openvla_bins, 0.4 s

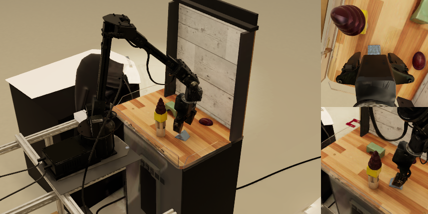R 70 54 1292, -13 79 60, 57 -44 69, 51. Camera 775, 0 -85 -53

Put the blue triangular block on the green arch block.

129 127 127 129 127 125 254
